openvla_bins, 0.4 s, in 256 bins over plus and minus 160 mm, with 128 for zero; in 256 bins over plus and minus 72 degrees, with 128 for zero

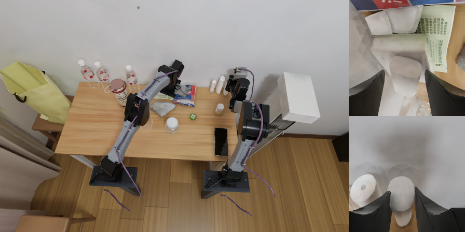R 330 -207 1099, 4 -76 65, 100 5 0, 28. L -62 -171 1135, -4 17 99, -34 92 -17, 56. Camera 977, 1 -47 -88

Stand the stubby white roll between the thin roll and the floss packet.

120 127 129 128 125 126 0 131 129 127 127 128 129 165
